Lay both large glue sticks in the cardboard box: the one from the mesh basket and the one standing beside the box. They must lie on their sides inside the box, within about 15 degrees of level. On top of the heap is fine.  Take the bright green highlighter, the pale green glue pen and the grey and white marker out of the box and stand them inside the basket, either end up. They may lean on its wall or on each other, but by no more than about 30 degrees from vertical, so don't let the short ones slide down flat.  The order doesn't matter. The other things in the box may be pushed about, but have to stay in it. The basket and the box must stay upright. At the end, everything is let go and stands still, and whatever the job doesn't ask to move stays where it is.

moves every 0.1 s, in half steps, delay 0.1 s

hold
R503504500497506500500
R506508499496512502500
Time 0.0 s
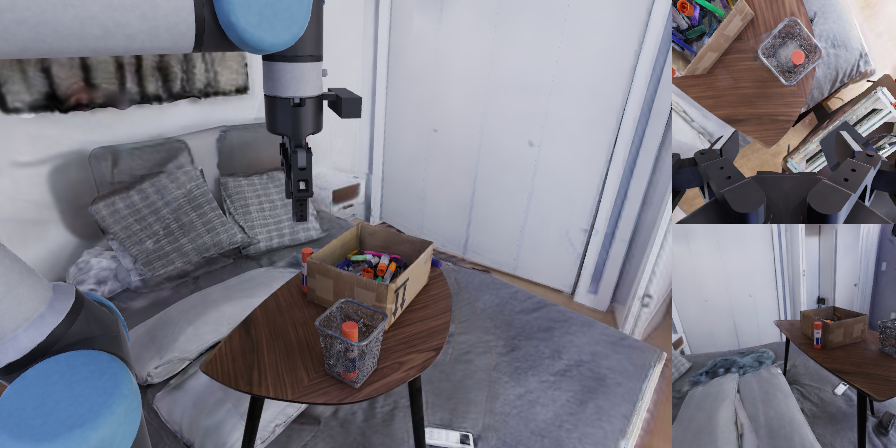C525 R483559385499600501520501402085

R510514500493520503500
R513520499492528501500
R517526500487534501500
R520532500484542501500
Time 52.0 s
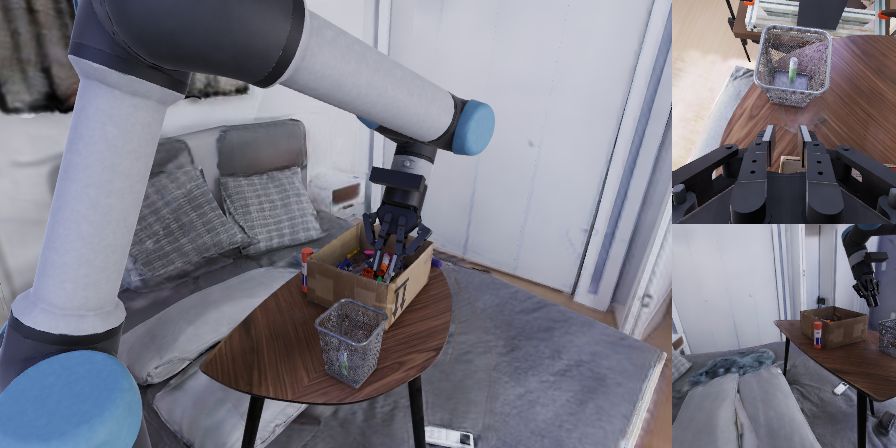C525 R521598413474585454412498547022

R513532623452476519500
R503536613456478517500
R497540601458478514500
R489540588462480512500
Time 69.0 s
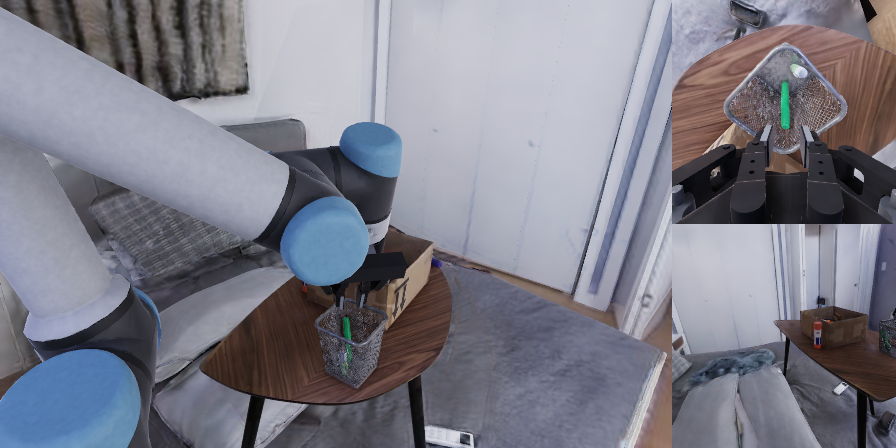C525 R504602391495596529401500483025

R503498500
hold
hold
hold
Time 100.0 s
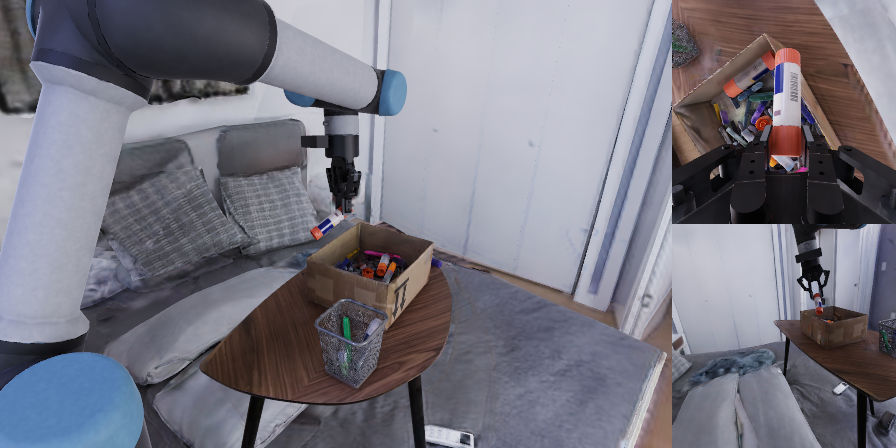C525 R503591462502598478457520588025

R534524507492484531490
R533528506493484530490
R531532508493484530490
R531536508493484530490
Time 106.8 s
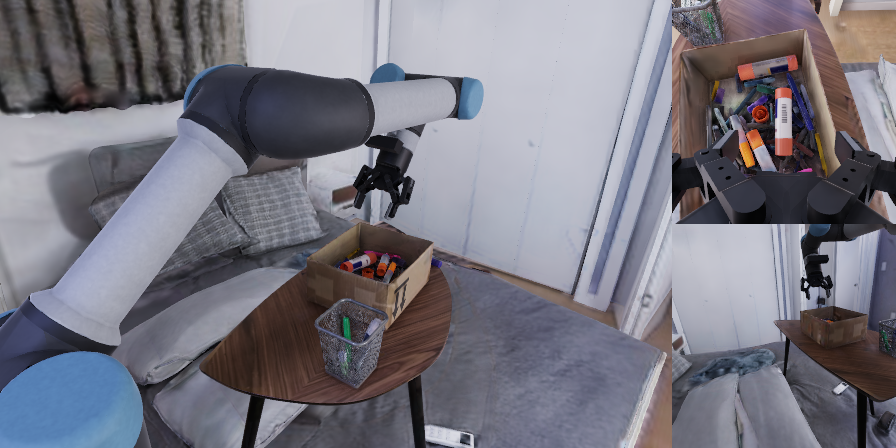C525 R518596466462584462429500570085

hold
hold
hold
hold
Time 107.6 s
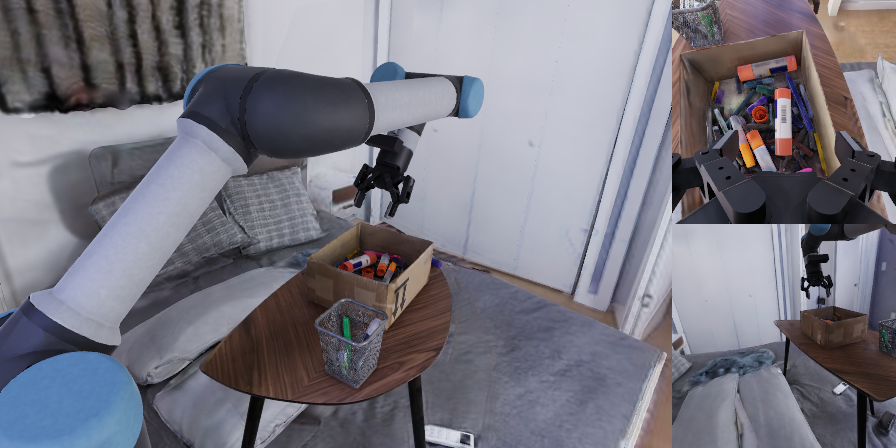C525 R518595467462585462430500571085

hold
hold
hold
hold
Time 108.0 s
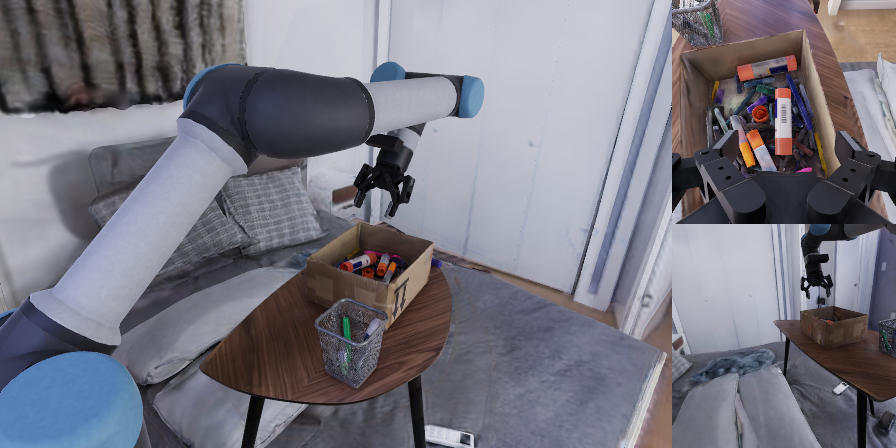C525 R519595467462585462430500571085

done
